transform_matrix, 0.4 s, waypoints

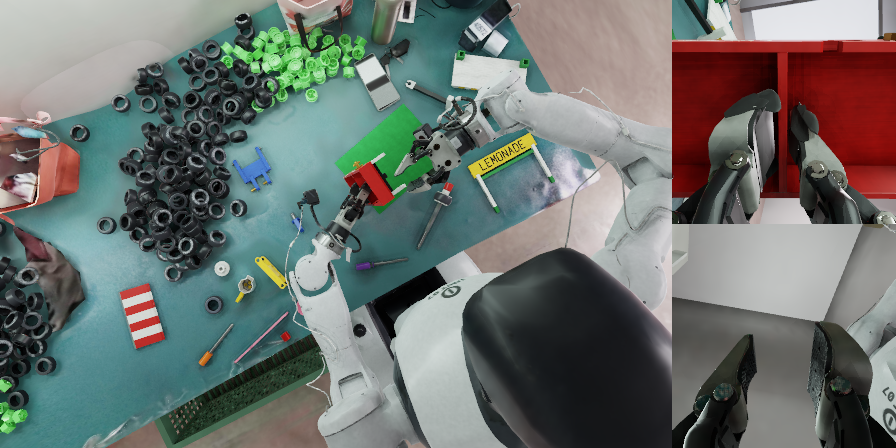R 340 -47 401, -13 96 -23, -94 -20 -27, 35. L 379 3 205, 48 -88 1, -13 -6 99, 5. Camera 296 130 1265, 4 -2 -100, -48 -88 0
right matrix: 0.308 -0.942 -0.133 0.340 -0.185 -0.196 0.963 -0.047 -0.933 -0.272 -0.234 0.401; gripper: 0.035
left matrix: 0.867 -0.126 0.481 0.379 0.478 -0.058 -0.876 0.003 0.139 0.990 0.010 0.205; gripper: 0.005

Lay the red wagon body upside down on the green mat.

right matrix: 0.174 -0.984 -0.024 0.384 -0.519 -0.112 0.847 -0.086 -0.837 -0.135 -0.531 0.252
left matrix: 0.868 -0.127 0.481 0.379 0.477 -0.058 -0.877 0.003 0.139 0.990 0.010 0.205; gripper: 0.000
